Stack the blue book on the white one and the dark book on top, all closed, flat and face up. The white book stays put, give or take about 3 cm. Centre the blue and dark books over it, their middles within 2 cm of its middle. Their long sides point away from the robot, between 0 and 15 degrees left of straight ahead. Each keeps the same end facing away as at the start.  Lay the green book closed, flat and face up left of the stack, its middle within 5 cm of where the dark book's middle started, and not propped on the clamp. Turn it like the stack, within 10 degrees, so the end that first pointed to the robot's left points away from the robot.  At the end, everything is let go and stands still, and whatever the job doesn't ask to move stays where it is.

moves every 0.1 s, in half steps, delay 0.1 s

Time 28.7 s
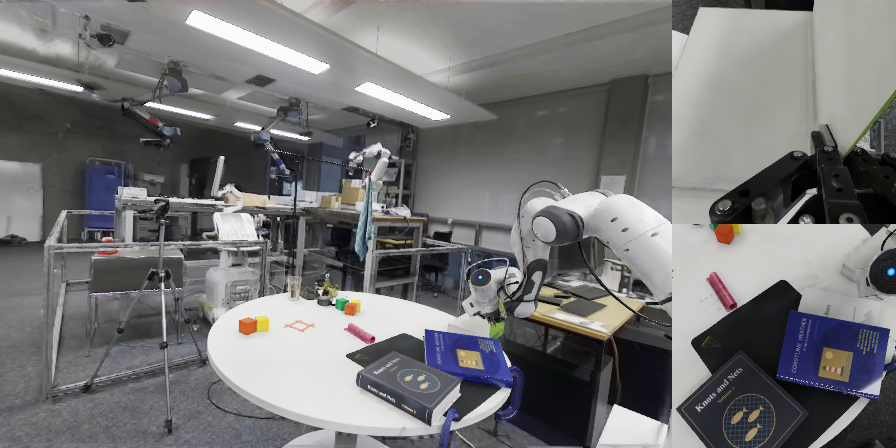C504 R670615579547565559578500437003e651499456

R457508523500482502496
R457504519500484502496
R458504517500484504496
R500500500500500500496
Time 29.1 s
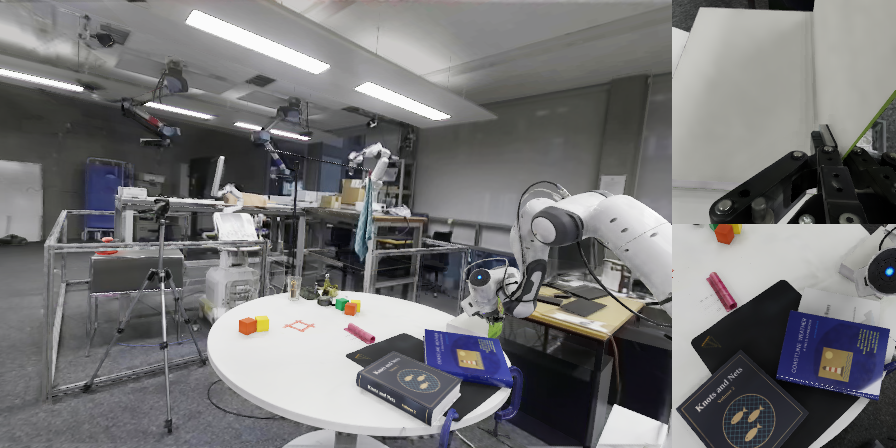C504 R670615579547565559578500438003e651499456

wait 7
R500500500500500500528
R500500500500500500528
R500500500500500500527
R500500500500500500518
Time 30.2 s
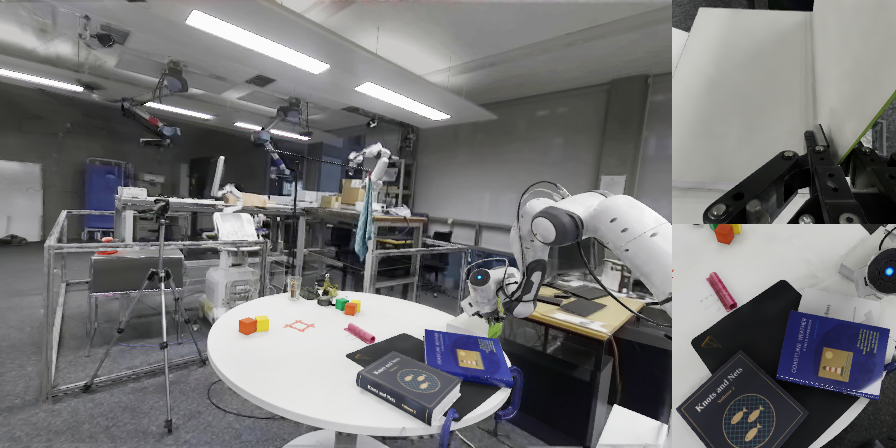C504 R670615579547565559578500438022e651499456

R500500500500500500509
hold
hold
hold
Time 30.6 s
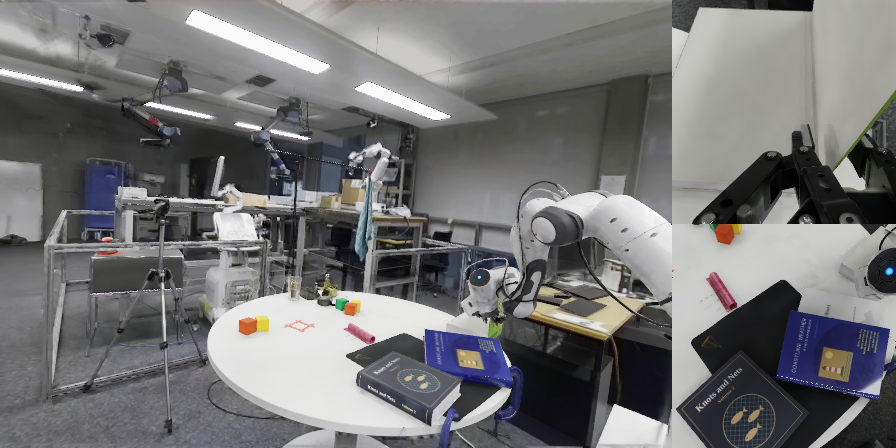C504 R670615579547565559578500438032e651499456

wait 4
R492504504498498502535
R484506506496498502535
R470512515490498506540
R457518519488496508531
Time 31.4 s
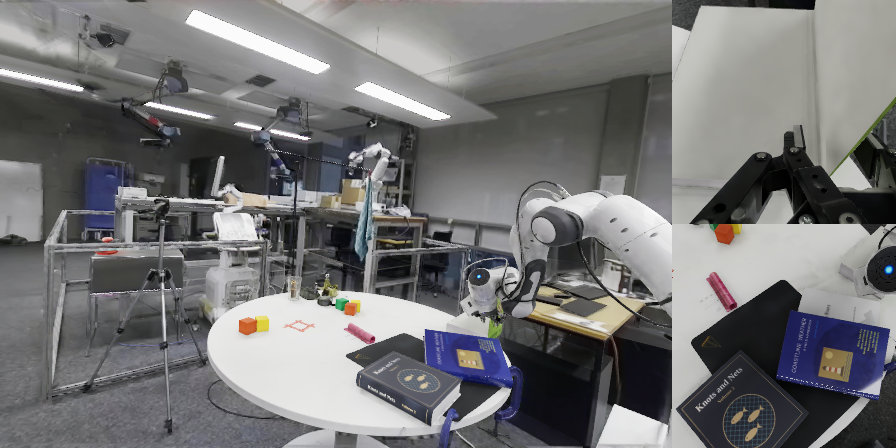C504 R668616579546567558578500438051e652500456

R451522525486496510536
R455522527484498510527
R457520529482494510518
R457518531480490511510
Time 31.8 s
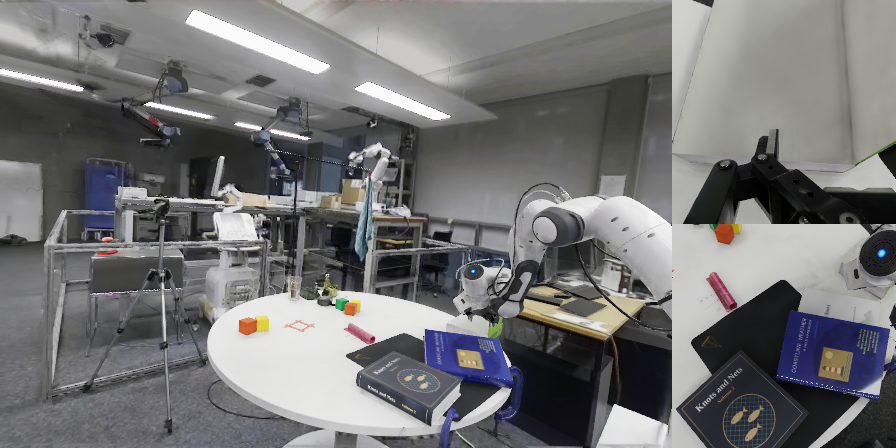C504 R659618582540574554580501440086e655501459

R459512531478482511500
R459508531474472513500
R459506531472466515500
R459502531470462515500
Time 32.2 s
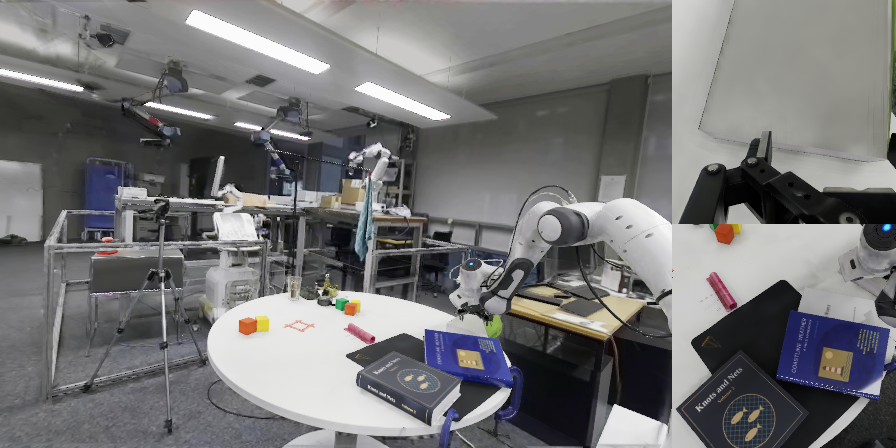C504 R653620585528583548587499451087e663503463

R459498531470458515500
R455498531470458515500
R455502531470460515500
R455508531472462515500
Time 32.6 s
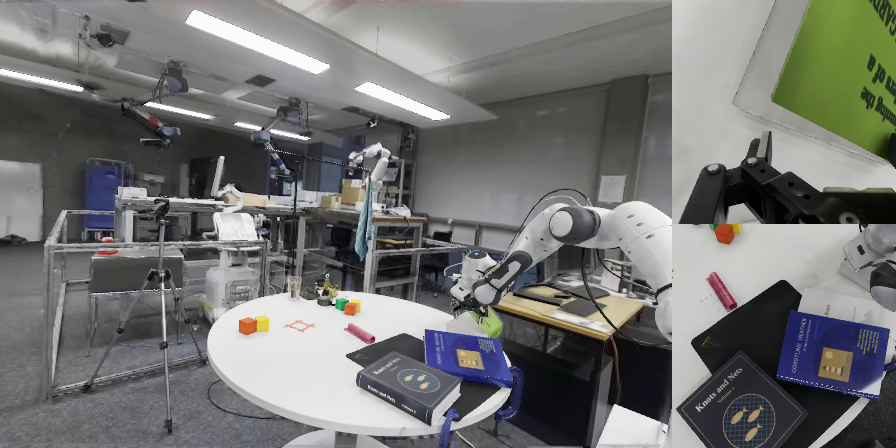C504 R647620588512591539595500470087e672506467

R463522531480472511500
R469534529486482508500
R477538525492490506500
R481536521494494504500
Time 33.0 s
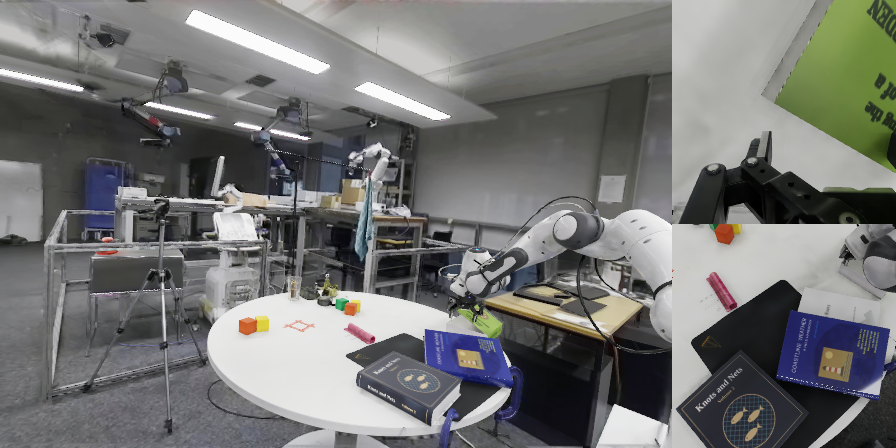C504 R643623591504595532598502482087e677513470

R486528516
R490520514
R492516512
R492514510
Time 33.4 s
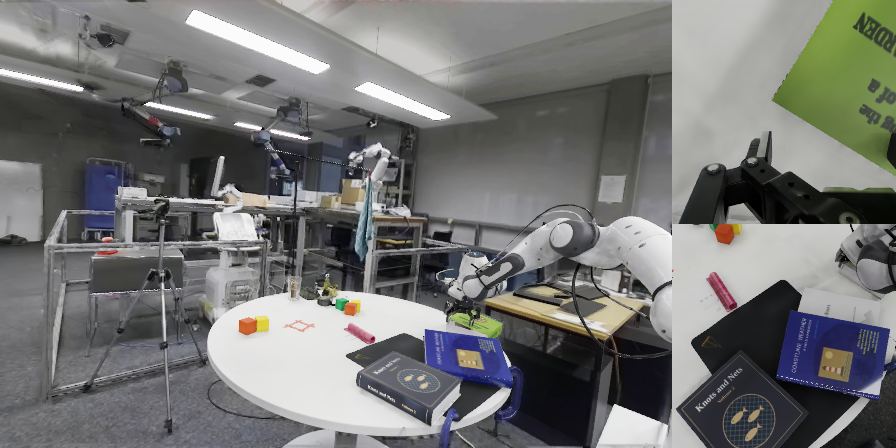C504 R642627593502595532599503483087e676518472

R492514510
R492512508
R492506506
R494502504
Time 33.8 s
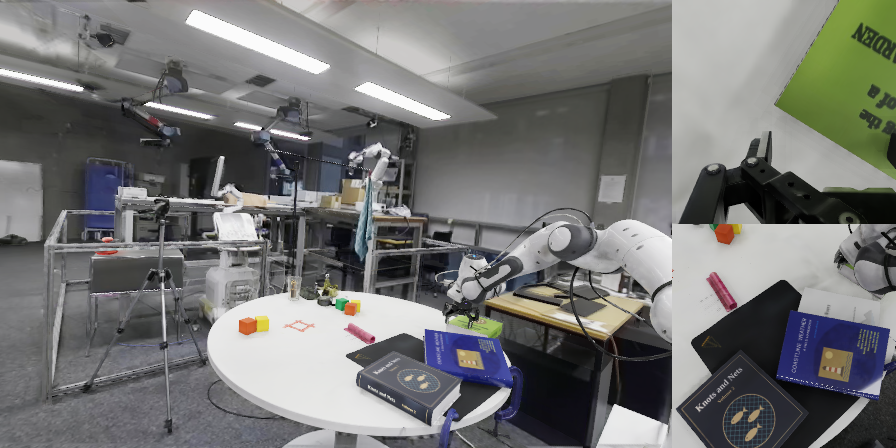C504 R641629594502595532599503483087e676521473

R496502500
R496502500
R496502500
hold
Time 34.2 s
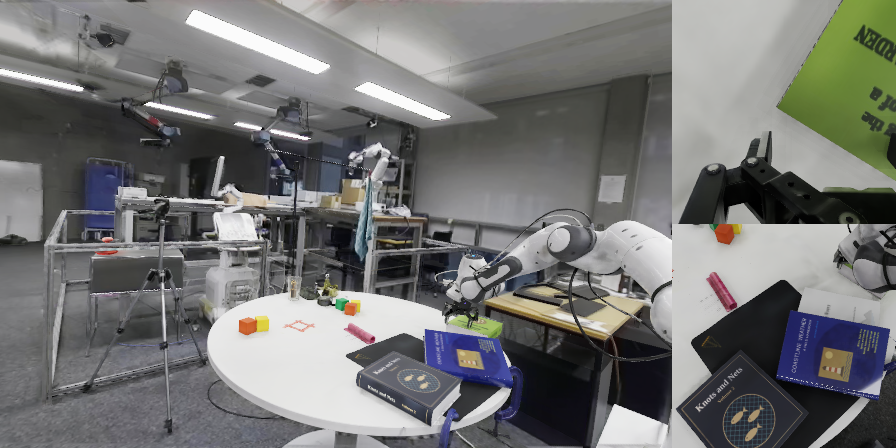C504 R641629594502595531599503483087e676521473

hold
hold
hold
hold
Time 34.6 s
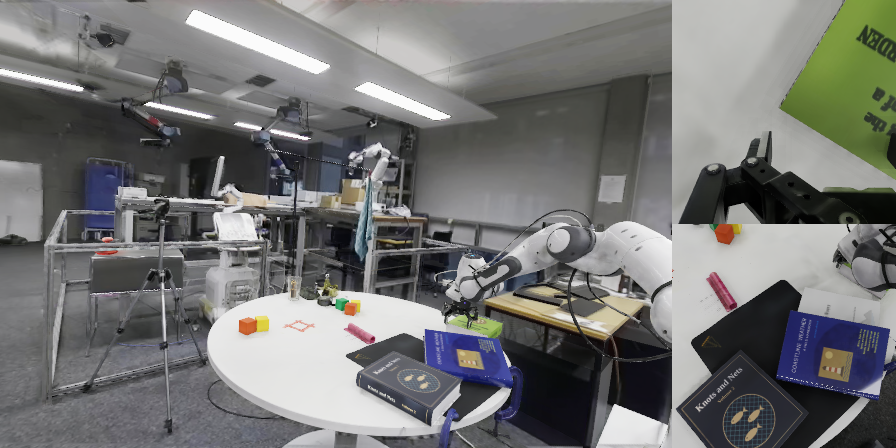C504 R640629594502595531599503483087e676521473

R498488494500502500500
R494474488498504500500
R485434474496508500500
R481396463494512500500
R476368443492518500500
R474358423490522500500
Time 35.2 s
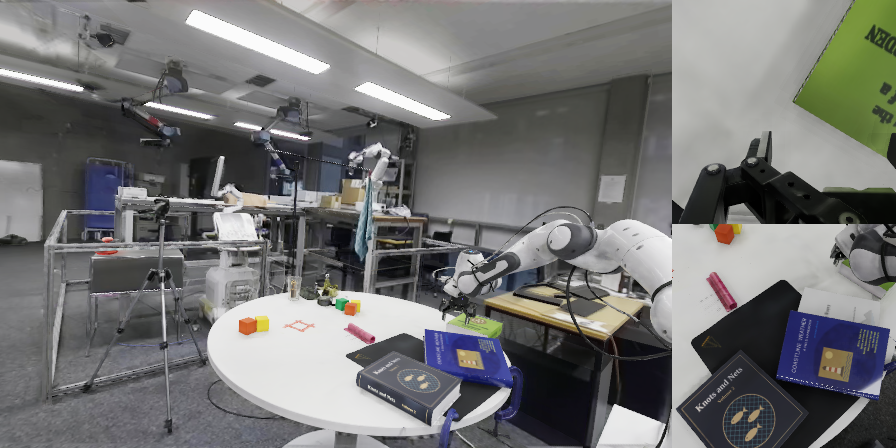C504 R636621593501596529598505480087e675517471

R473384403488522500500
R477414391488522498500
R483444392490520498500
R485468390490520498500
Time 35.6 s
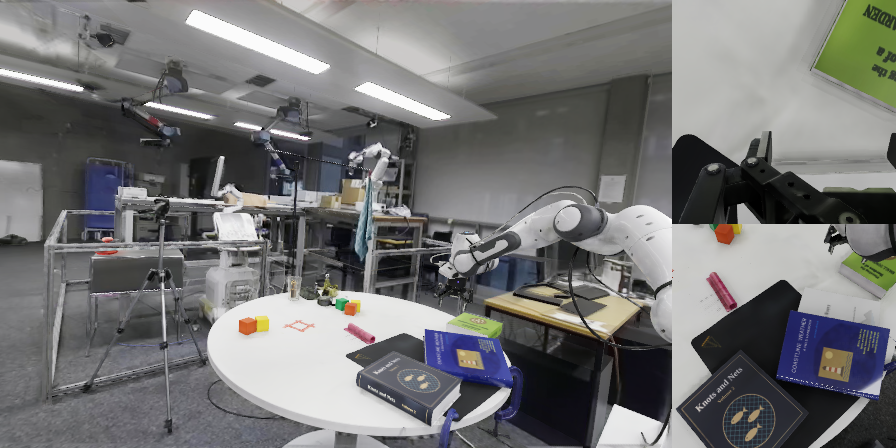C504 R628606583501597523596506472087e673505466

R485480388490522498500
R481486386490522498500
R491484408494518498500
R491482406494518498500
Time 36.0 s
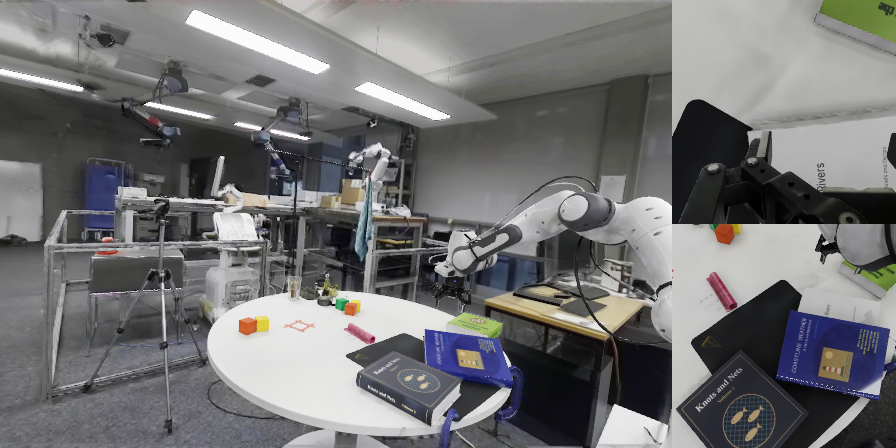C504 R621606571501598518594505465087e672498462

R489482404494518498500
R485482396494520498500
R492482412496518498500
R492480410496518498500
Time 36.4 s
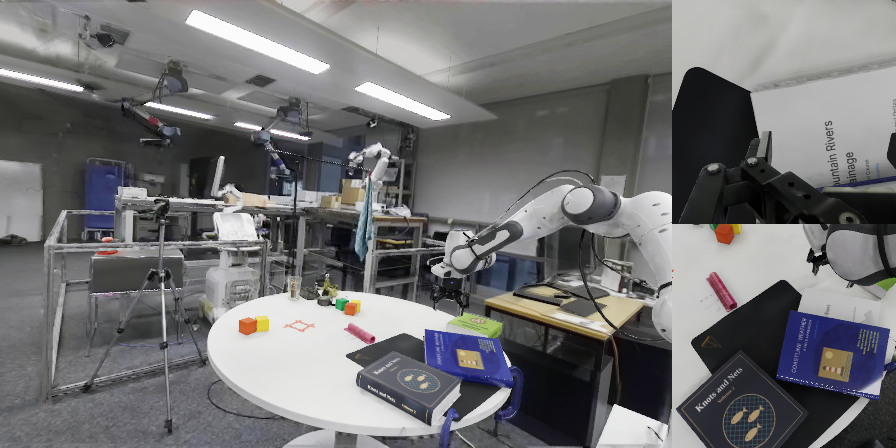C504 R616606560501599513591505459087e670493459

R489482408496518498500
R483482400496520498500
R492482416498518498500
R492482414498518498500
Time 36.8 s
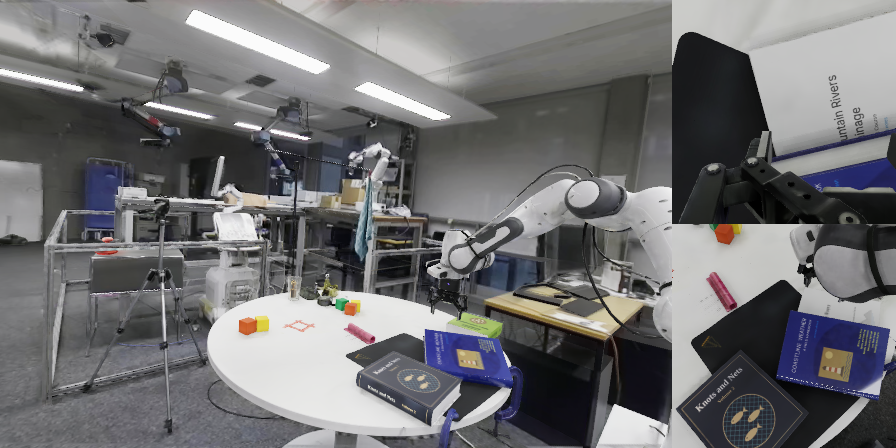C504 R610606550501600509588504453087e669489455

R490482410498518498500
R485484402496520498500
R494484420498518498500
R492484418498518498500
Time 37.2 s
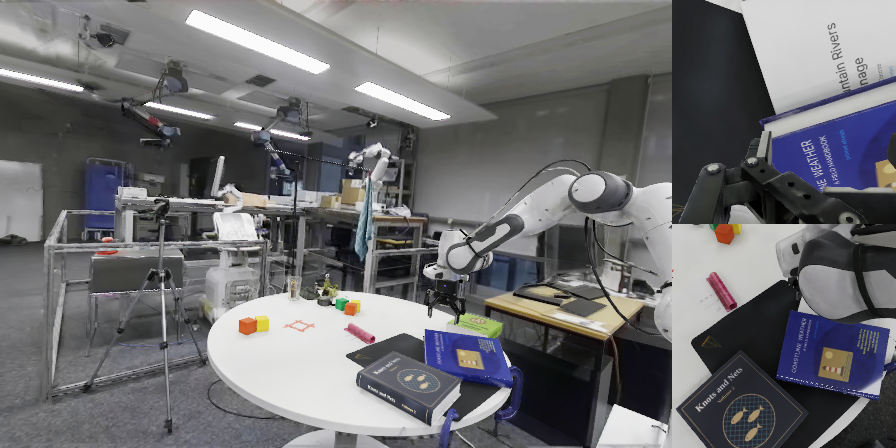C504 R604606539500600505585502448087e667486451

R492486416498518498500
R485488406498520500500
R496486426500516498500
R492494428500516498500
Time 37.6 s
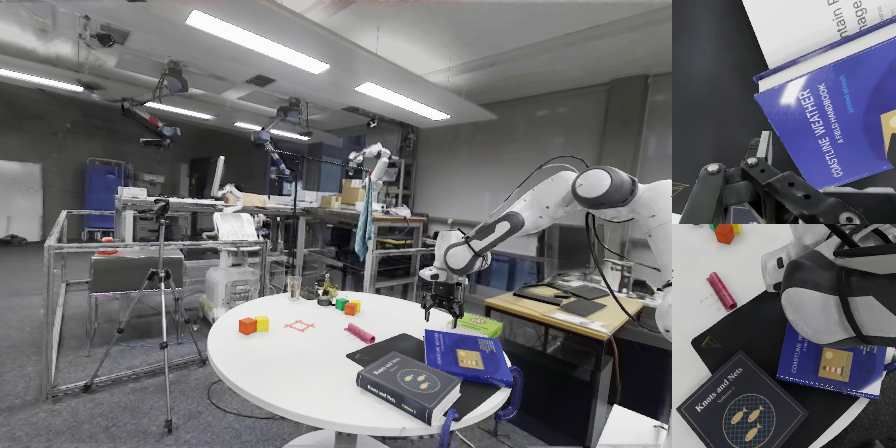C504 R598607528500600501582501443087e665484449

R488500428502516500500
R488504428502516500500
R482516426502514500500
R480526429502514500500
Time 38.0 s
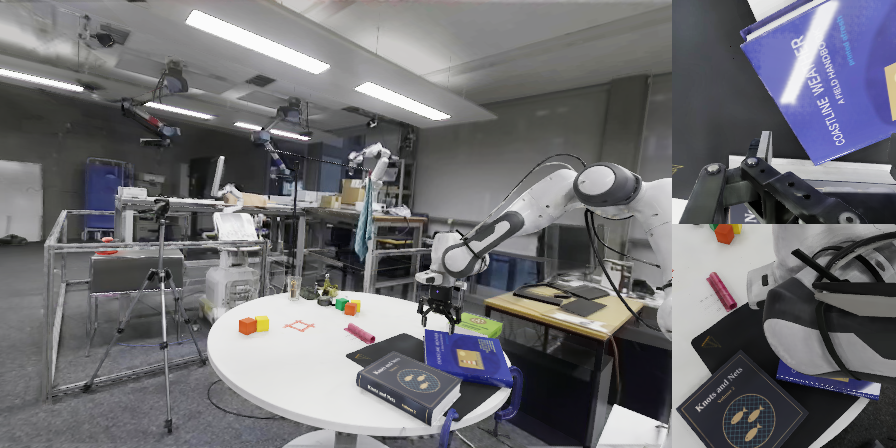C504 R592610519500600498579499439087e663483447

R486524442504512500500
R485534450504510500500
R485540460506508500500
R487546468506508500500
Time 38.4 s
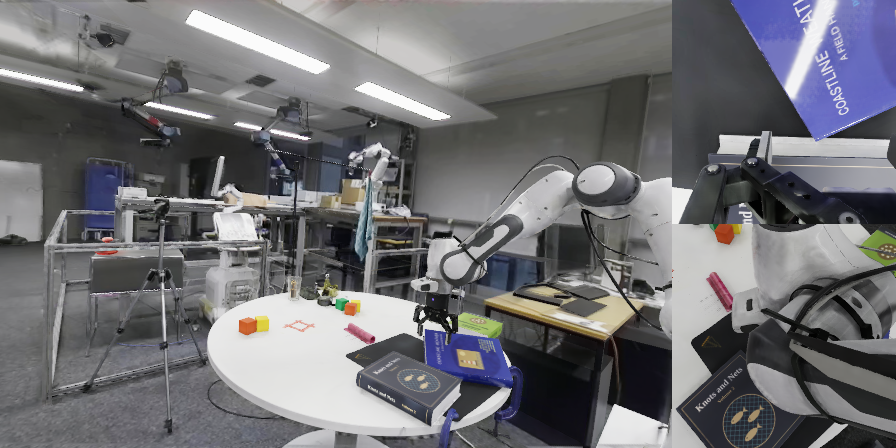C504 R587614510499600497578499437087e660483446

R497536480506506498500
R502532488508506498500
R504526494510504498500
R504524496510504498500
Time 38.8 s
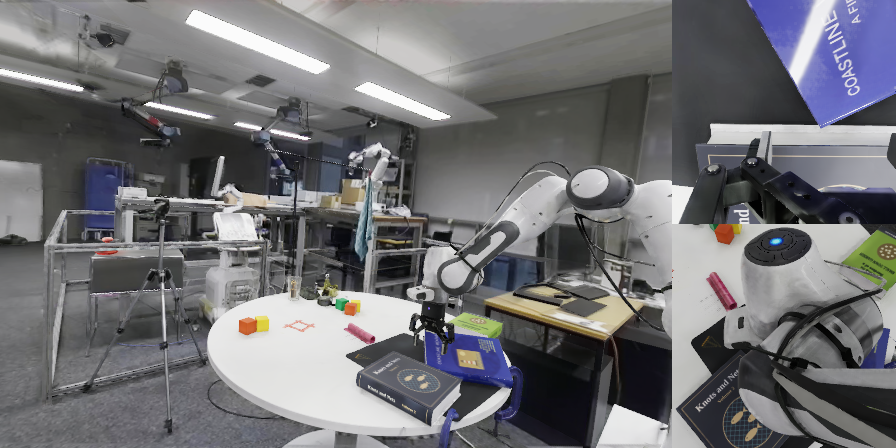C504 R584620506498600496577498436087e658485447

R504522496510504496500
R506518498510504496500
R506516500510504498500
R506514502510504498500
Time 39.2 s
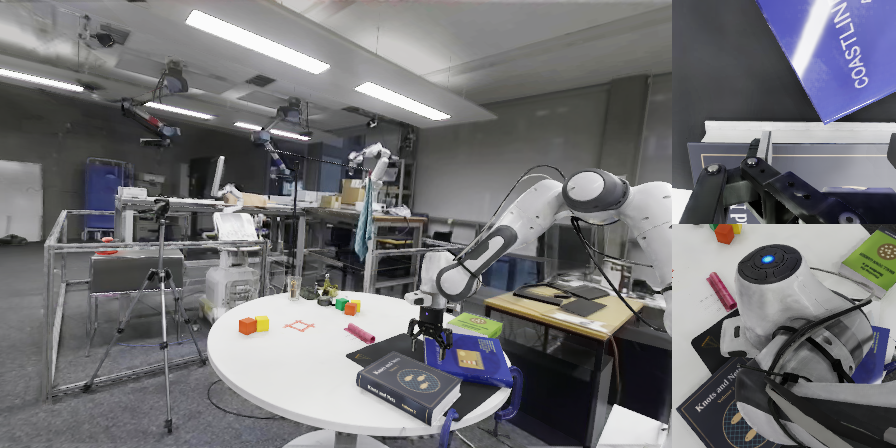C504 R582623504499600496577498436087e656487448

R508512502510504498500
R508512504510502498500
R510508506510502498500
R512504508510502498500
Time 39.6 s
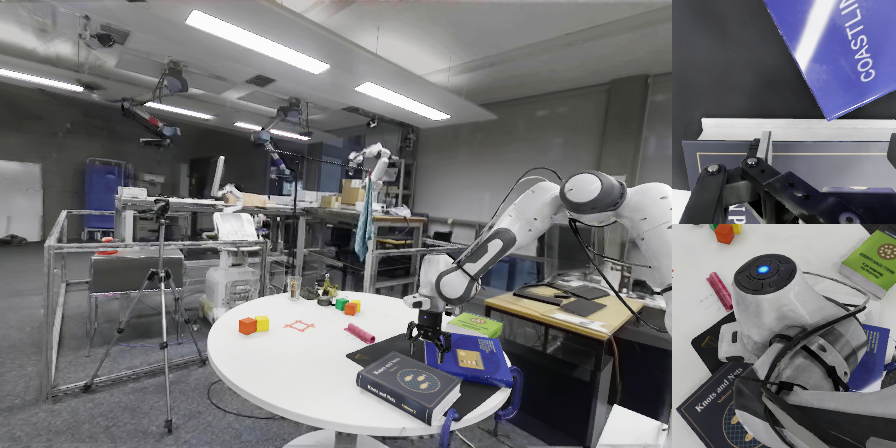C504 R581626502499600496577498436087e655488449

R514500510510504498500
R514498512510504498500
R514498512510504498500
R512498506508502498500
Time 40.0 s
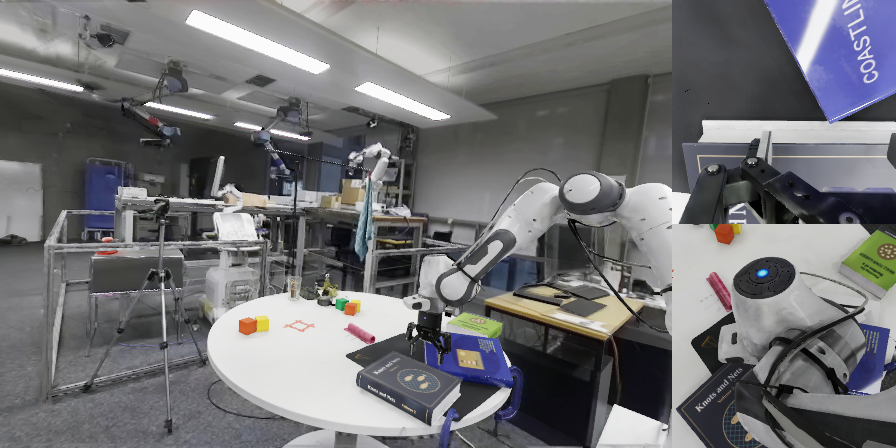C504 R581626504499600498576499435087e655488449

R510496500
R510494496
R508492496
R508492498
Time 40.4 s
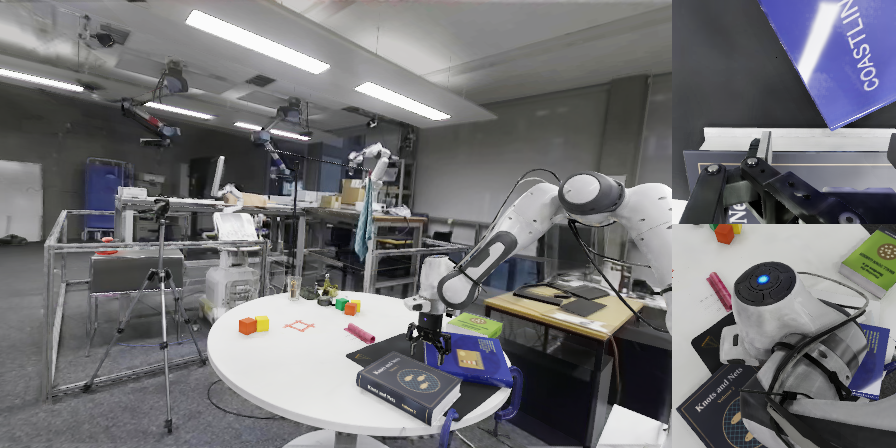C504 R582627504500600500576500435087e655488448

R506492498
R502494498
hold
hold
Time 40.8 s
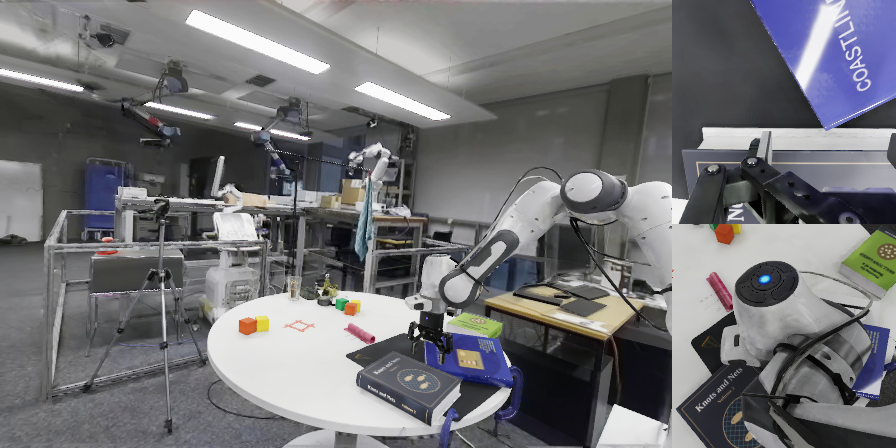C504 R582625504500600501576500435087e655487448

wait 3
R500508502
R500512502
R500526502
R498538502
